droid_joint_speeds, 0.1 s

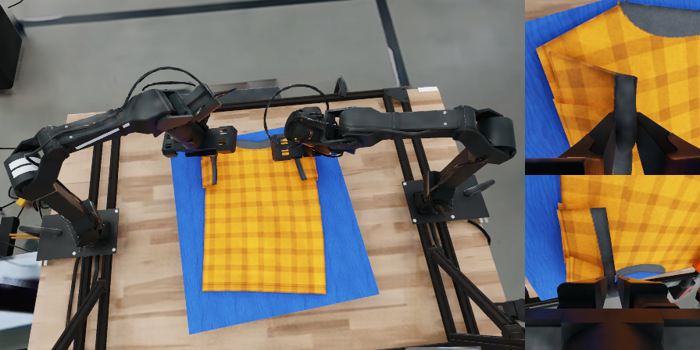R joints -14 92 73 -44 16 66, 142 -96 162, 38 35 -86, -16 94 31, 11. L joints 27 95 81 -58 7 -55, 144 116 166, 2 -32 -95, -18 -93 31, 11. Camera -256 12 966, 38 -2 -92, -9 -100 -2

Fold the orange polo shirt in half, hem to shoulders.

[-0.06, 0.14, -0.04, 0.11, -0.15, -0.02, 1.00, 0.03, 0.16, -0.06, 0.14, 0.14, 0.07, 1.00]
